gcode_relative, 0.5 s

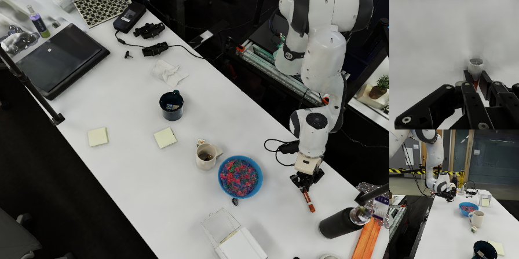R 464 386 17, 24 35 -91, -82 57 0, 16. Camera 1008 279 1188, -35 -30 -89, -66 75 0

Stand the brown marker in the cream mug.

G91 G1 X2.9 Y-10.1 Z36.4 A-2.4 B1.9 C-0.3 S0.3
